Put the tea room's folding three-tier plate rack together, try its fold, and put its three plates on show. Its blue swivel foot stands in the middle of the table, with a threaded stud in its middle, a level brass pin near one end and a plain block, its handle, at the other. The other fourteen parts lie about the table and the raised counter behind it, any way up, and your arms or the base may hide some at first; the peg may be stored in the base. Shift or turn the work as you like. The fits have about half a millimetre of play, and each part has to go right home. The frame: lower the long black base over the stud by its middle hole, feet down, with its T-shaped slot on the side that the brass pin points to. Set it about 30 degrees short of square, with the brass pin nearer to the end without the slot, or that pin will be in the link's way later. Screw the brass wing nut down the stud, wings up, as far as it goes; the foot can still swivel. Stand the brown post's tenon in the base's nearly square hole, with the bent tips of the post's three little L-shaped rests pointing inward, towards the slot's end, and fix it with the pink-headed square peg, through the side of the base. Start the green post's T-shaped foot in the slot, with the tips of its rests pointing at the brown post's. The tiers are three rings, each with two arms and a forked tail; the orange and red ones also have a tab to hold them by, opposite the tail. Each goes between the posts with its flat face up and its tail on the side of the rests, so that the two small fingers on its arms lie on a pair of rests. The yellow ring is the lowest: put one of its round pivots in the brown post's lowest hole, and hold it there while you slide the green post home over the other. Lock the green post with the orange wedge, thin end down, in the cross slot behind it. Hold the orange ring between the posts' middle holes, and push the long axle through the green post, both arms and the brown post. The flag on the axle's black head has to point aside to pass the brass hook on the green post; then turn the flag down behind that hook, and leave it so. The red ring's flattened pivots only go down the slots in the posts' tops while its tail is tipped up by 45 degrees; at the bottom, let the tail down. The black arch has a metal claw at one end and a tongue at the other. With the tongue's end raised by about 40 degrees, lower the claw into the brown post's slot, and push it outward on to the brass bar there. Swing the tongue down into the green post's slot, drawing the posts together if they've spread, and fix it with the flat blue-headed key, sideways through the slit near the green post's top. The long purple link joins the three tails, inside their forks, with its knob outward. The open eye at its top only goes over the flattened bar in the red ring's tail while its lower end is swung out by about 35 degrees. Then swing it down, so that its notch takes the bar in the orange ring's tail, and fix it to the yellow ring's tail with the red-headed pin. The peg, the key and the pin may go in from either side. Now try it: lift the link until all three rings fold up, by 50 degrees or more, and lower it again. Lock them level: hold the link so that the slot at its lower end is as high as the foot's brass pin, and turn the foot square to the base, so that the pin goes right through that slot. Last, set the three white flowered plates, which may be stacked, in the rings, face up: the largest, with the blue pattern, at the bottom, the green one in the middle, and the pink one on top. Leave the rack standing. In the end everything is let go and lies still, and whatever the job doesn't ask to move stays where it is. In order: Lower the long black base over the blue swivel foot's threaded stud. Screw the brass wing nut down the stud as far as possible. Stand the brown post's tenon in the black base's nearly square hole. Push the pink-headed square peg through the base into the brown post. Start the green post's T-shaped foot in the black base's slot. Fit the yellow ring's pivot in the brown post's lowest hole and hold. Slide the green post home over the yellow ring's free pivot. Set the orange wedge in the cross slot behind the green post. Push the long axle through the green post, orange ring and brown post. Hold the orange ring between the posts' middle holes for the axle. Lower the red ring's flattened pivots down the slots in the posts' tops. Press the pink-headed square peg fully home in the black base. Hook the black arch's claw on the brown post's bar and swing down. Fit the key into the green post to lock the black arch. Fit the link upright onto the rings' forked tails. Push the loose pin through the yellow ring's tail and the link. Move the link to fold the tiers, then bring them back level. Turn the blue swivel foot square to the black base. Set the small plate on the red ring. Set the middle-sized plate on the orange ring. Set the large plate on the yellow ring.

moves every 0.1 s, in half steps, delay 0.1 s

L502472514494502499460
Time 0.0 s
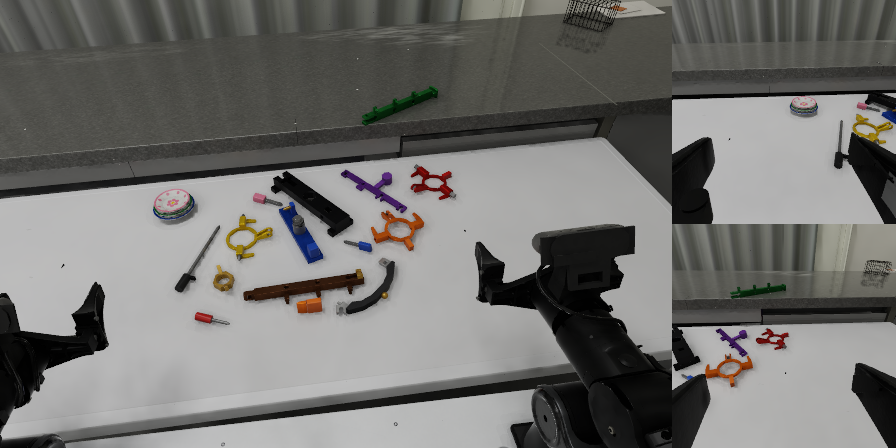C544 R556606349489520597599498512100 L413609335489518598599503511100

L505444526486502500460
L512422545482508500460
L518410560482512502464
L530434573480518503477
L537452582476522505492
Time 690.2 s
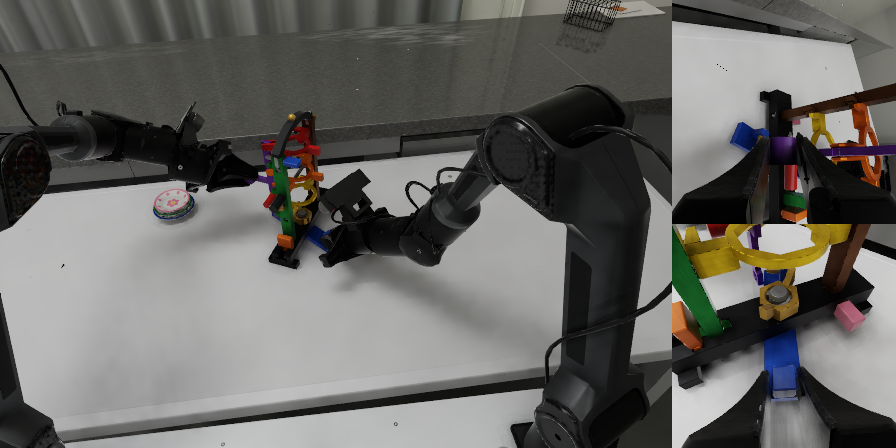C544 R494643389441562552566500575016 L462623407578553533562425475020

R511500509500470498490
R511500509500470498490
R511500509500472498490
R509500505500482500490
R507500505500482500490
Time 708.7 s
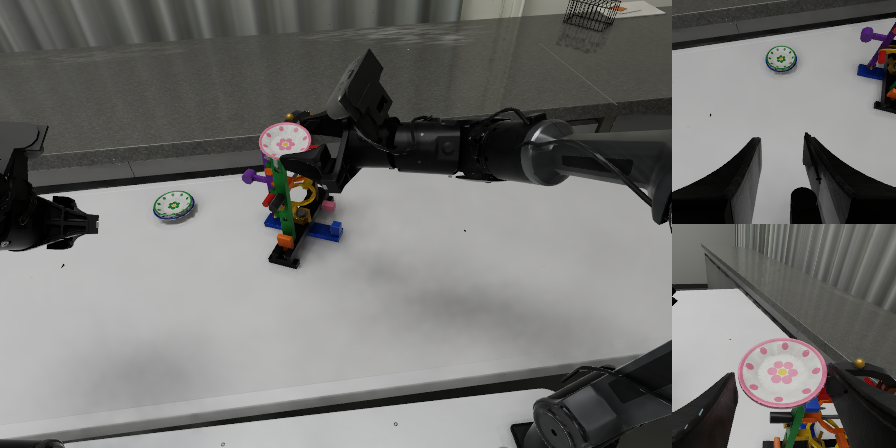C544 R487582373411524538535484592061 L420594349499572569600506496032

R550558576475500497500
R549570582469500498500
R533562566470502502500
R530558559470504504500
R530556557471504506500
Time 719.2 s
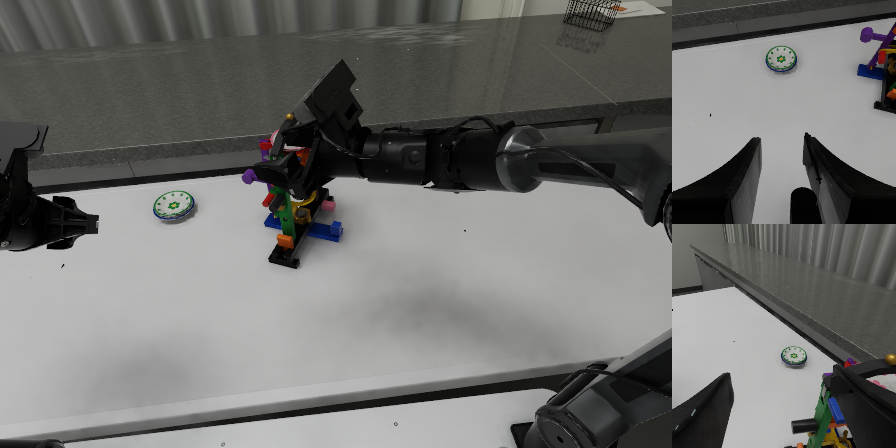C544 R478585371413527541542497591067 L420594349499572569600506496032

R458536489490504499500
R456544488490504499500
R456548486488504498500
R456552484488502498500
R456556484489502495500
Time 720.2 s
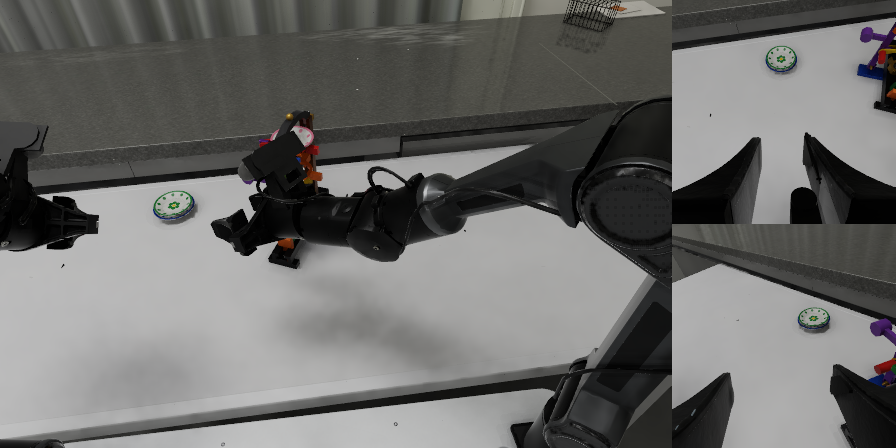C544 R462610364421542544555516582067 L420594349499572569600506496032

R454546484499500490500
R448538491503500492500
R441538496505500491500
R439538498507500491500
R433532511509500493500
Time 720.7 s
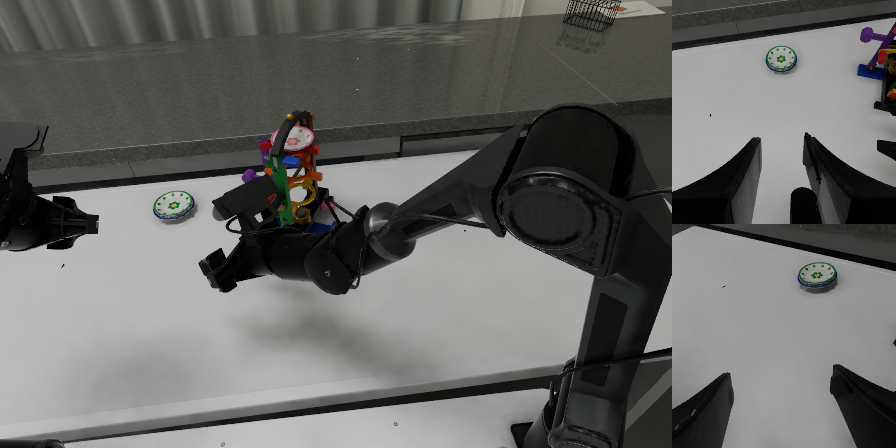C544 R456624362428553545561517577067 L420594349499572569600506496032

R426524524512500496500
R420518535516498498500
R439500524516494500500
R444482535518494502500
R440470552523496505500
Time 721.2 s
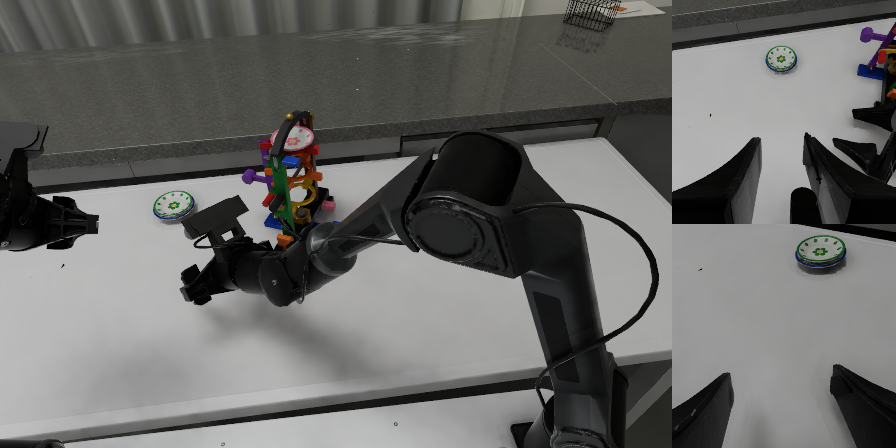C544 R446636367434558548567515573067 L420594349499572569600506496032

R432464567525498507500
R449462555523496507500
R458456562525498509500
R457448572527498509500
R451440585532498510500
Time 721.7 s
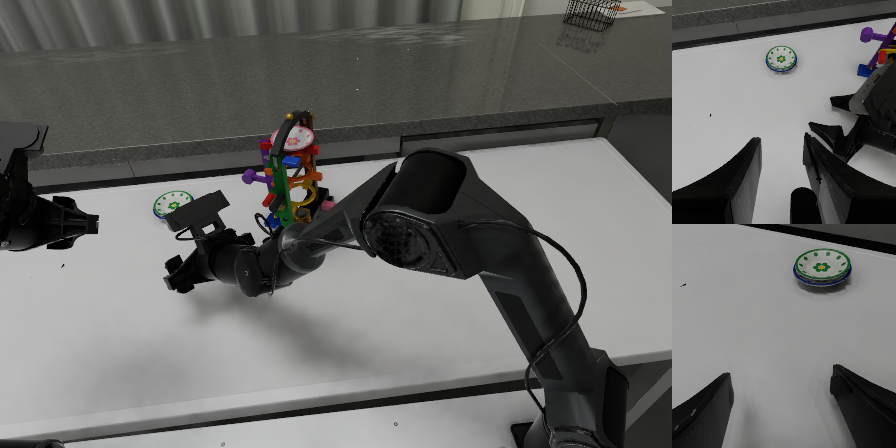C544 R437639377435555553569512572067 L420594349499572569600506496032

R462438567530498510500
R467440569530498510500
R467440575530498510500
R466434581532500510500
R471430572532500510500
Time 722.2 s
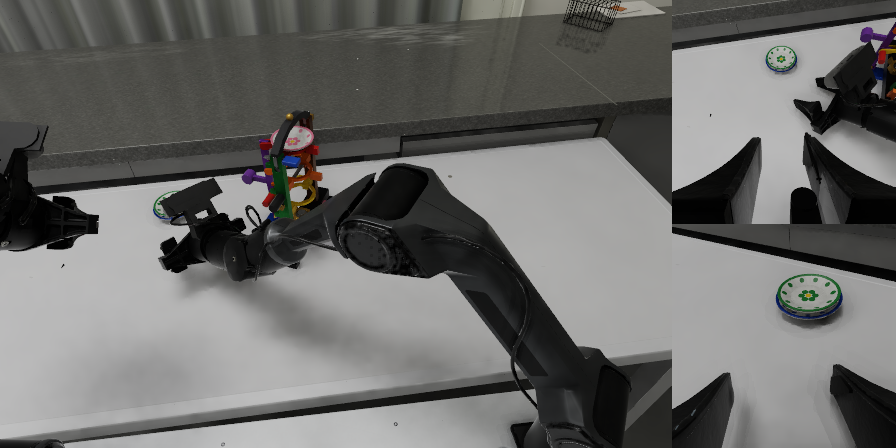C544 R431641392436549560572509569067 L420594349499572569600506496032

R475434560531498508500
R478436549529498508500
R482434545529496508500
R483430541529496508500
R483424537529496508500
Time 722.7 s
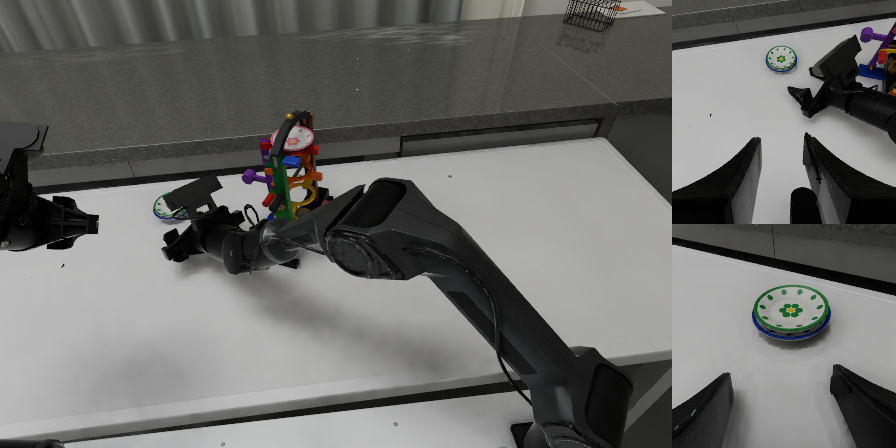C544 R430645399437546563573506568067 L420594349499572569600506496032

R482420533529496508500
R482418533529496508500
R484420532527496509500
R484422532527496509500
R487422526525496507500
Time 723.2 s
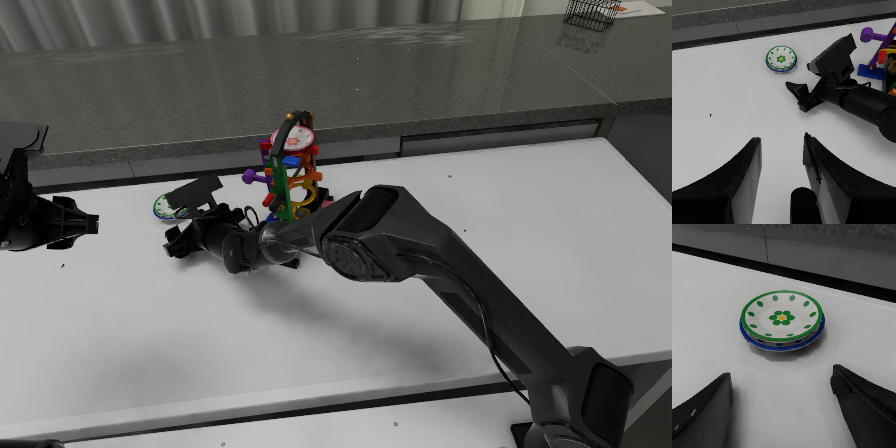C544 R429646403438543565574505567067 L420594349499572569600506496032

R488422520525494507500
R488422516523494505500
R488422514523494505500
R488422514523494505500
R488422514523494507500
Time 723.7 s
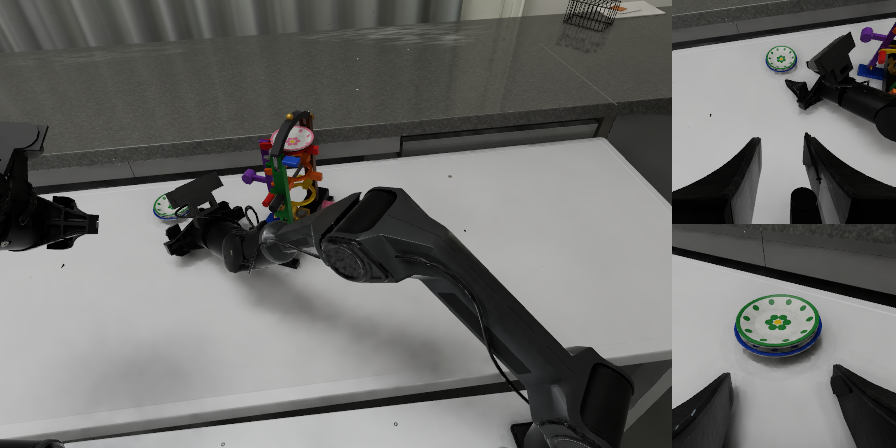C544 R428645405438542566574504567067 L420594349499572569600506496032

R489426511521494505500
R489436507517494506500
R490452503511496505500
R494472501506498503500
R498490498
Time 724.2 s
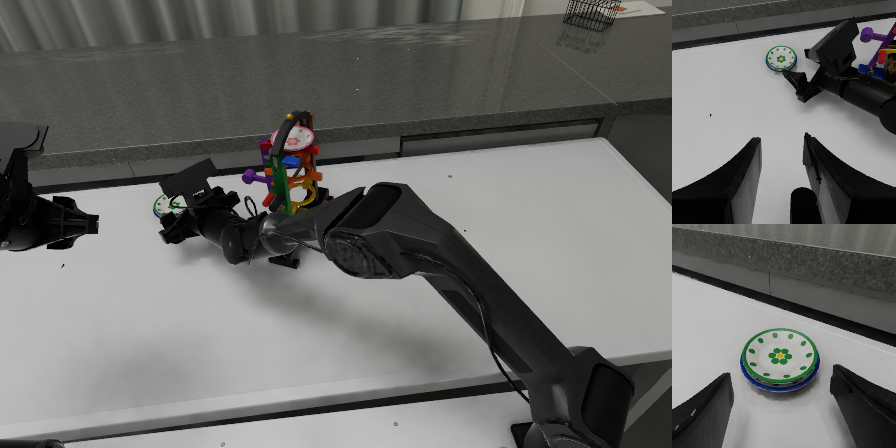C544 R427637406435535567572500569067 L420594349499572569600506496032

hold
hold
hold
R491510509500500500514
R484518516500500500514
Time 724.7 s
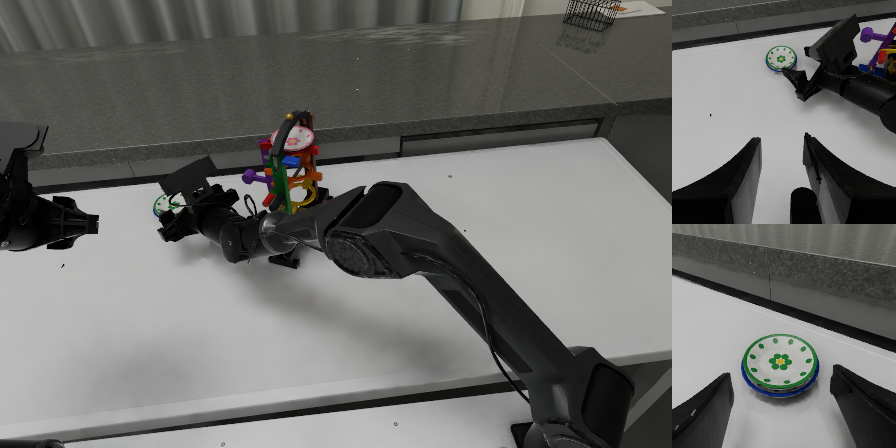C544 R426636407435534568572500569071 L420594349499572569600506496032

R480524521498500500507
R486540518
R494542513493500495500
R495538511493500495500
R493532511496500497500
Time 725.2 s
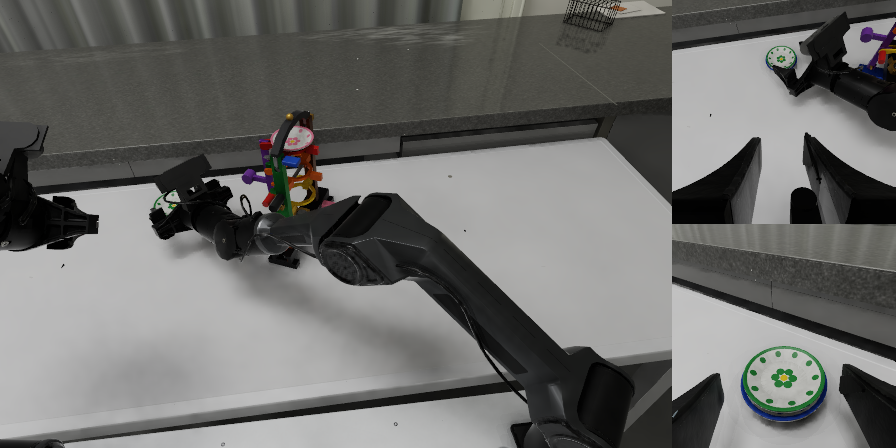C544 R423637410434532568572500570081 L420594349499572569600506496032

R493530511
R493532511496502497500
R494532513494502497500
R495528509494500497500
R498524502496498497500
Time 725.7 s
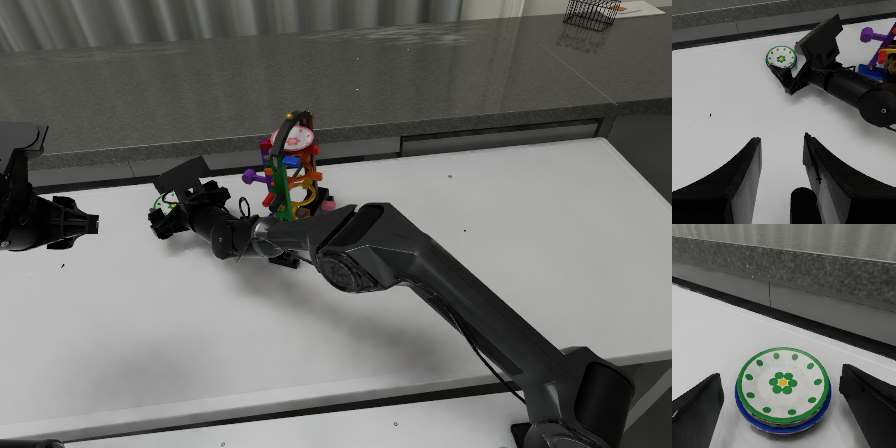C544 R421639412435531569572500569081 L420594349499572569600506496032

R500522500496498497500
R500520500496500497500
R502520500496500497500
R502520500496498497500
R500518498
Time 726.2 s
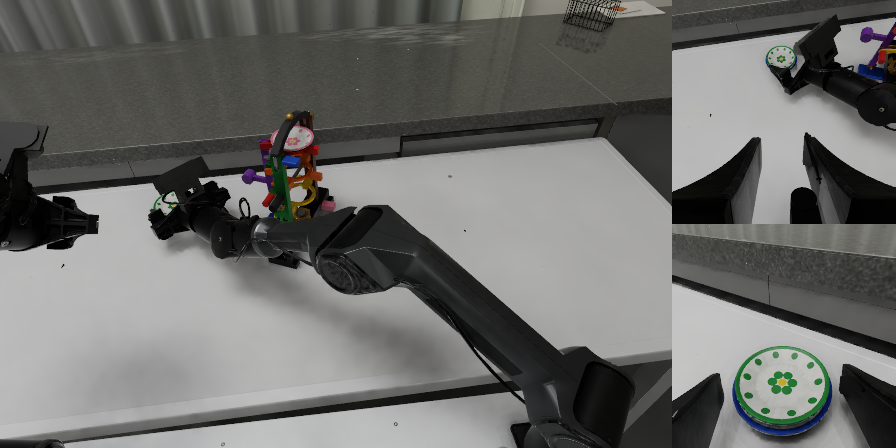C544 R421640413435532568572500569081 L420594349499572569600506496032

R500512498
R500506500
hold
hold
hold
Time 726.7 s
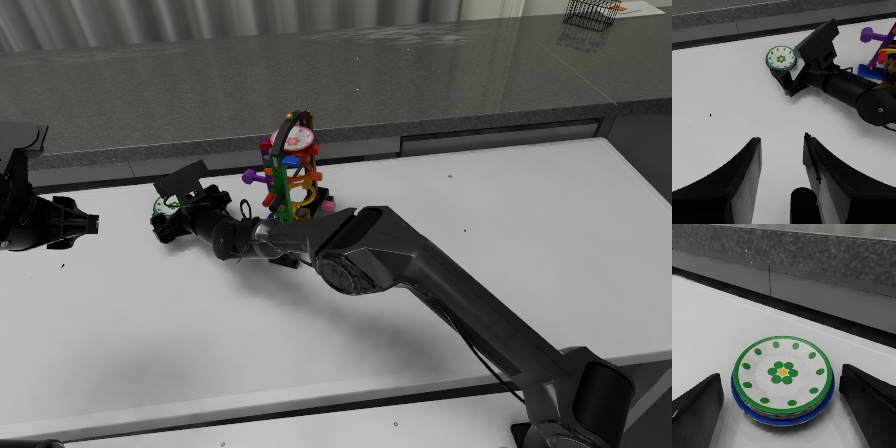C544 R421642412435534568572500570081 L420594349499572569600506496032

R500498500500500500494
R500498500500500500494
R500500500500500500488
R500500500500500500488
R500498500500500500488
R500500500500500500488
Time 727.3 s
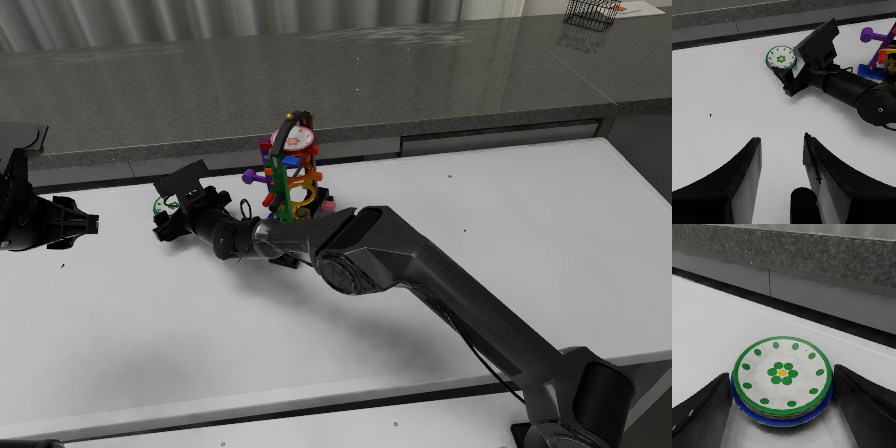C544 R421642412435534568572500570069 L420594349499572569600506496032

R500500500500500500494
R500498500500500500494
R500500500500500500494
R500500500500500500504
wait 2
R499476496500502502500
R497454494
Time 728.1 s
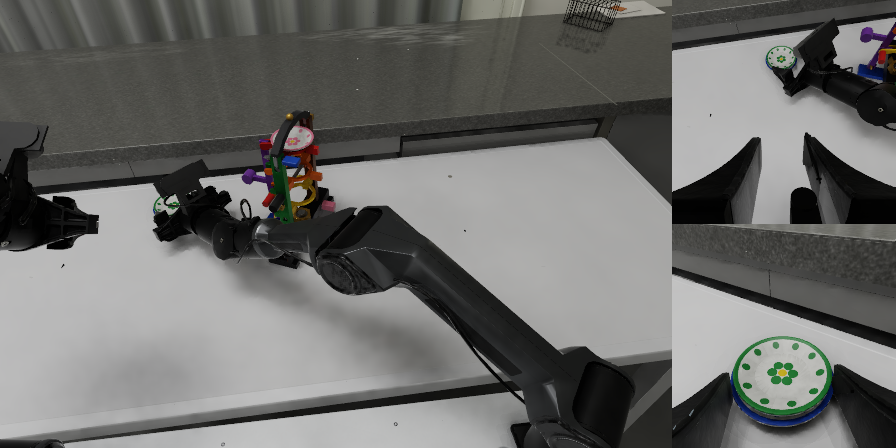C544 R421642412435534568572500569069 L420594349499572569600506496032

R498422484499506510500
R497392474500508516500
R497382464499512522500
R498384456499514526500
R504398455499516526500
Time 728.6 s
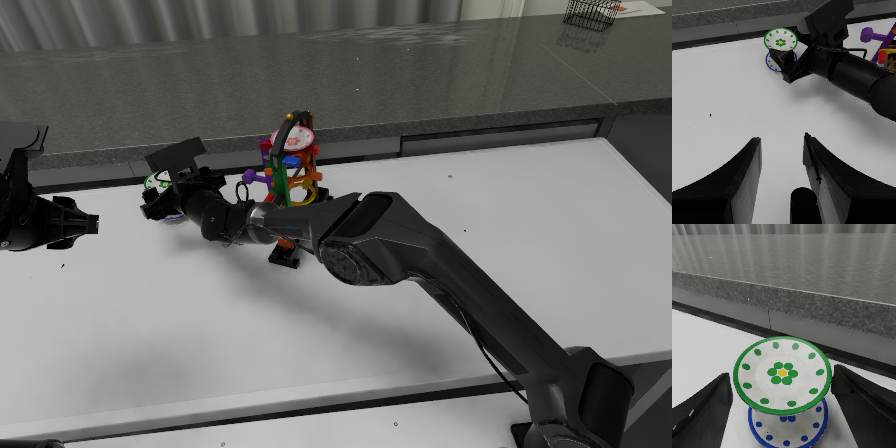C544 R421624410436527572576509564069 L420594349499572569600506496032

R510412454497516527500
R515422458497516525500
R519428457497516525500
R522430453497516527500
R526430450497516527500
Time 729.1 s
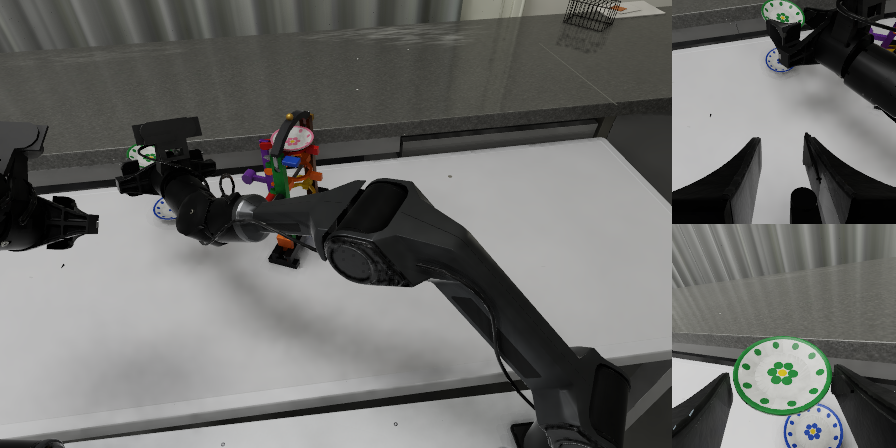C544 R424608404442518579581523554069 L420594349499572569600506496032

R537422447498516531500
R547414445498518533500
R564402462502518534500
R574398476506516531500
R571402507513508521500
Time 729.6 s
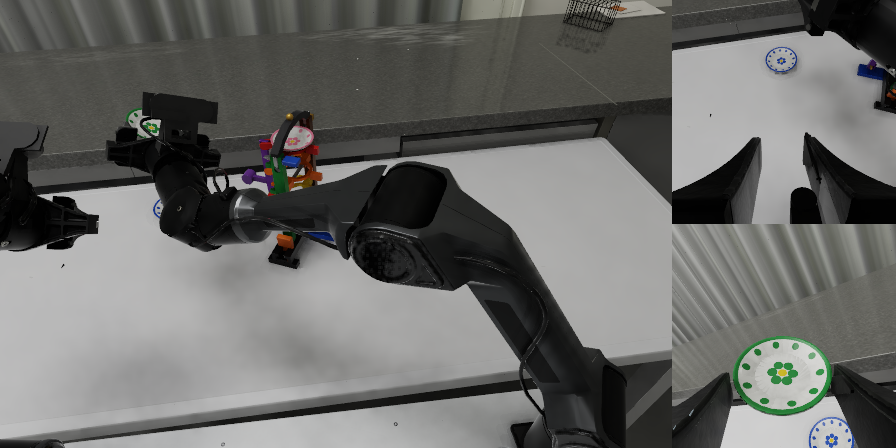C544 R434588396451506587580544541069 L420594349499572569600506496032

R569410533517504510500
R557430553520498495500
R546450561520494483500
R532472558519488473500
R524488557516488470500
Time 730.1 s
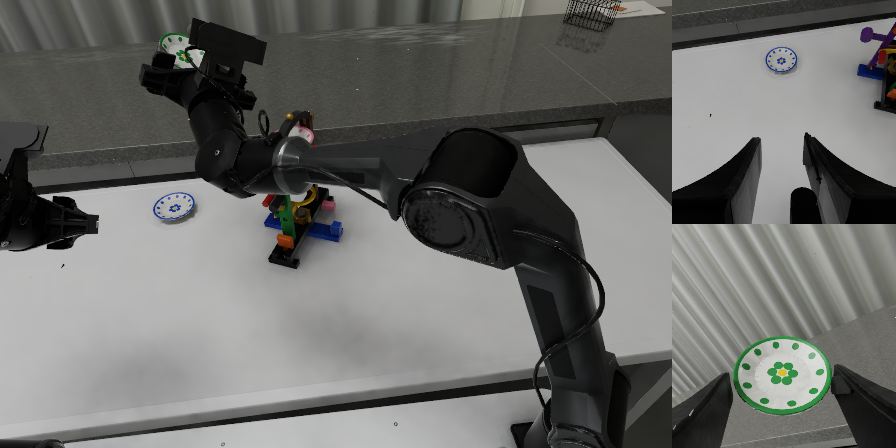C544 R450567405457492590577548541069 L420594349499572569600506496032

R525498555516488466500
R533502554516490466500
R543504549514492466500
R552508546512494466500
R541514533508496471500
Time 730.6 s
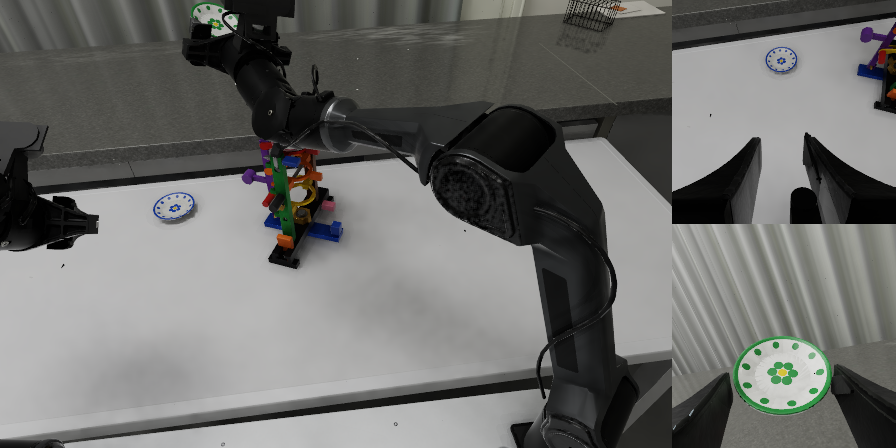C544 R460562418451491587582529550069 L420594349499572569600506496032

R546524526506498471500
R556530525504498471500
R566532526504500471500
R573538521502500471500
R574546513500498472500
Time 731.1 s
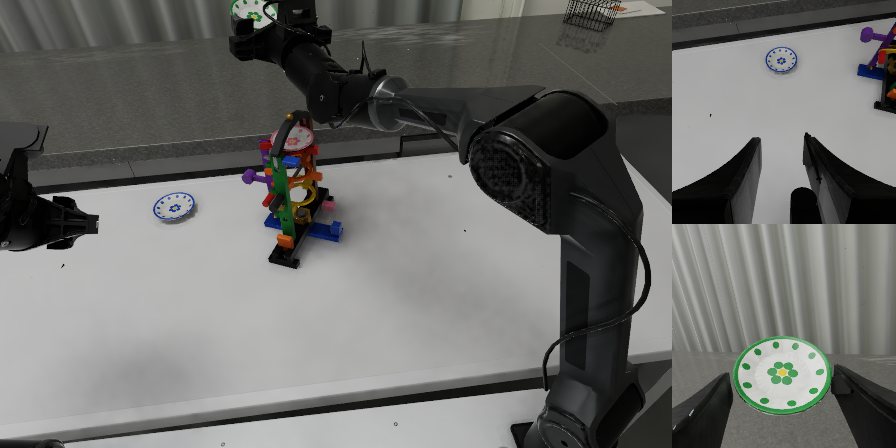C544 R475563425449496586585509551069 L420594349499572569600506496032

R573552507498498472500
R570560495495496474500
R567566487493494479500
R564572480489494481500
R539556487490496487500
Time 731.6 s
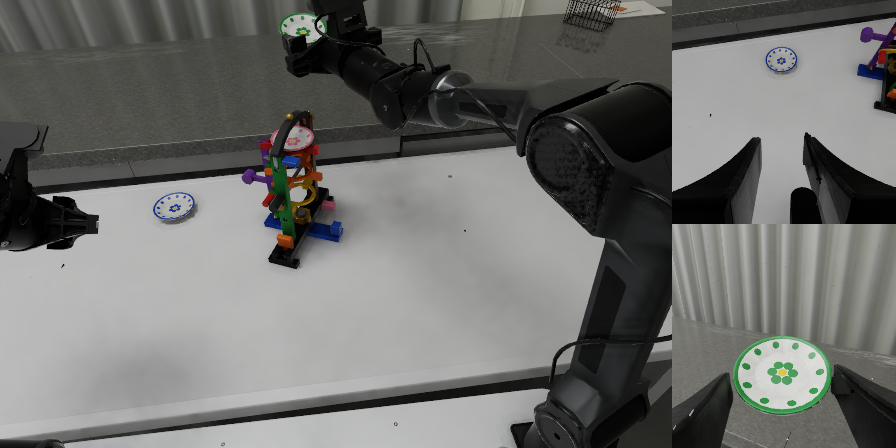C544 R492570422447508584584494553069 L420594349499572569600506496032

R532558482489494491500
R533566474487492492500
R542582466483492490500
R529568476485492494500
R525570473485492494500
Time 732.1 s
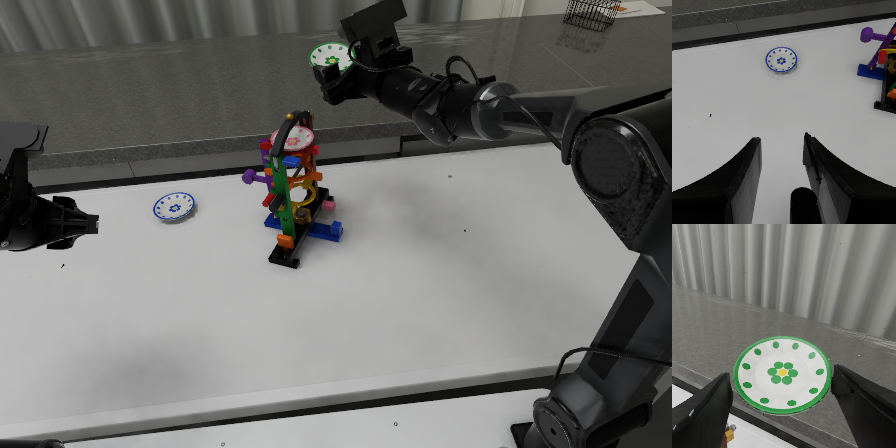C544 R501577416445517582581488557069 L420594349499572569600506496032

R526576466481490494500
R531588460477490493500
R520576471479492497500
R518580469477492497500
R517586463475490495500
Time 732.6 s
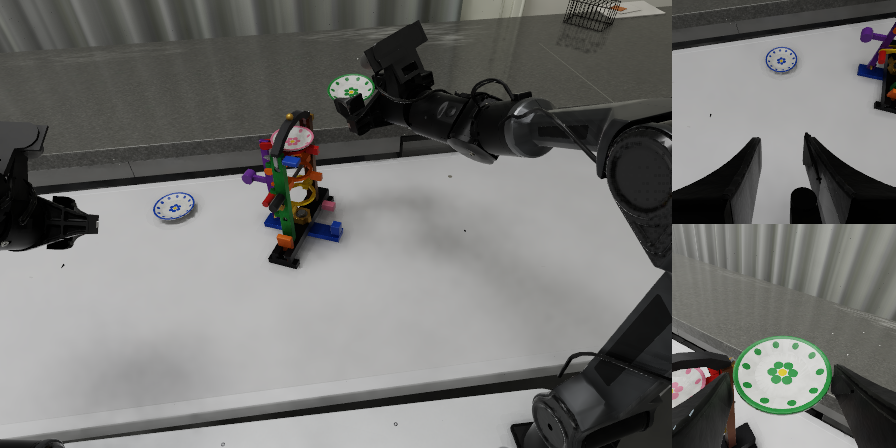C544 R507586408442526577576486563069 L420594349499572569600506496032

R522598455471488494500
R516586468475492497500
R511588464473488497500
R509592459469482498500
R509590461469484498500
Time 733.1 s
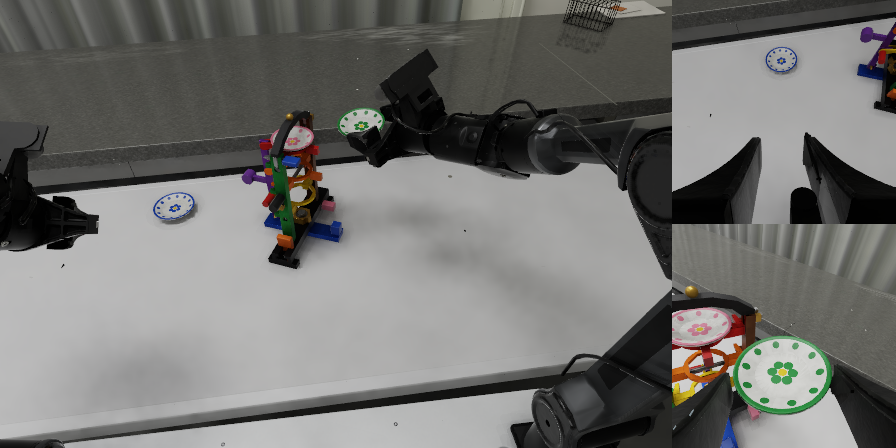C544 R511595399436535568568486572069 L420594349499572569600506496032

R496582466472476502500
R485572476476470505500
R474560487479466511500
R468552500482464514500
R467544506484464518500
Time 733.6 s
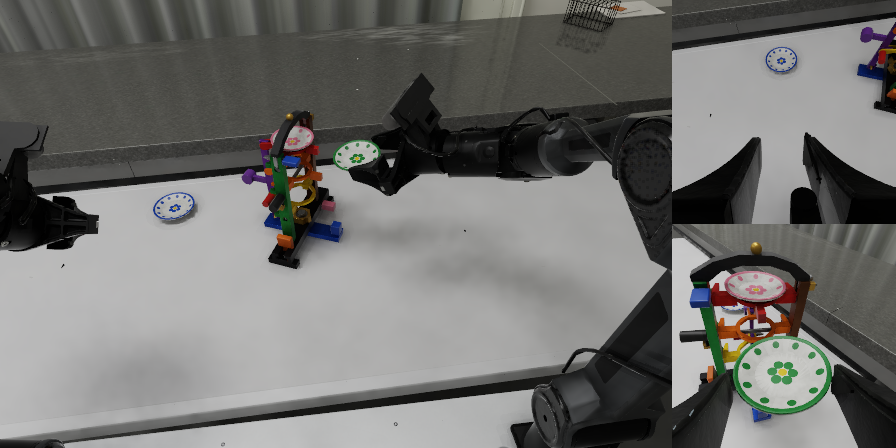C544 R507602390420540545544489589069 L420594349499572569600506496032

R467540508484466520500
R470538514484480516500
R474536519485494512500
R477534523485504510500
R477532523483508510500
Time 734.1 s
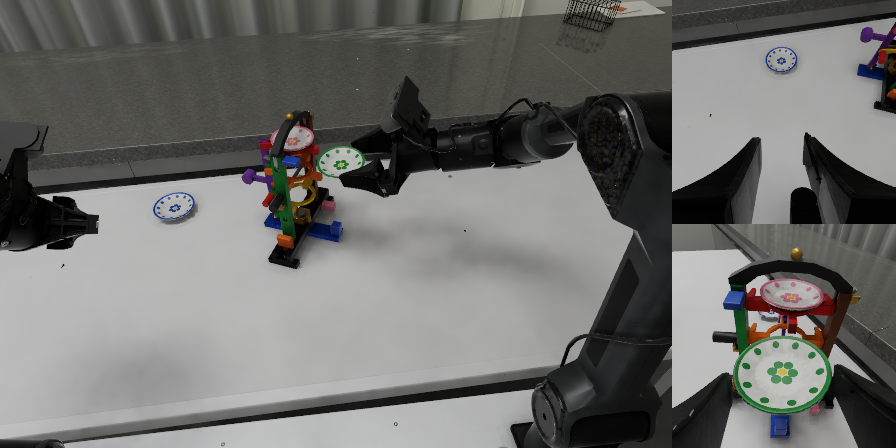C544 R502603390412537528527492596069 L420594349499572569600506496032

R477532523483508510500
R477532527483510510500
R478532529483512510500
R484532528483514508500
R489532528483514508500
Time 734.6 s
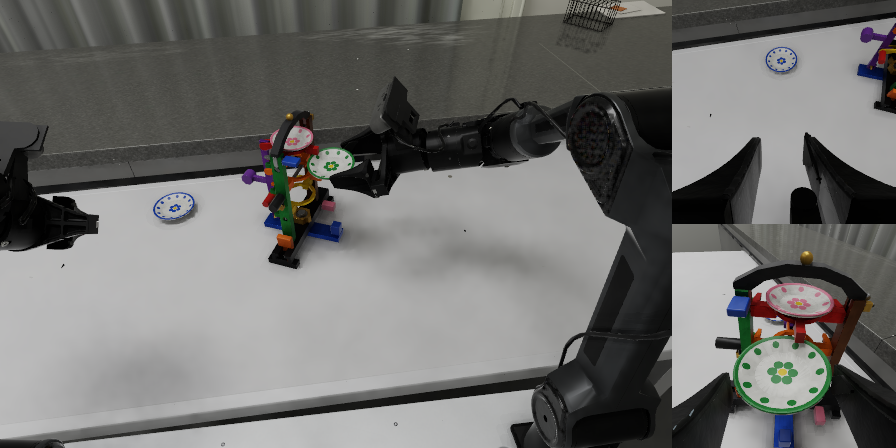C544 R499604390411537526525492597069 L420594349499572569600506496032

R495532527483514508500
R495532527483514508500
R495532525483514508500
R495532525483514508500
R497526523485512508500
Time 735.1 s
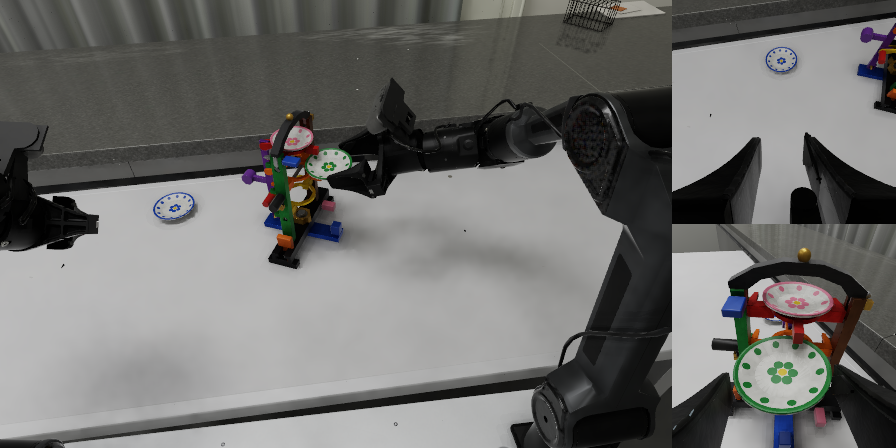C544 R498605391411537527526493596069 L420594349499572569600506496032

R500516514491508507500
R499506506495504505500
R500502498
R499502496
R499502496
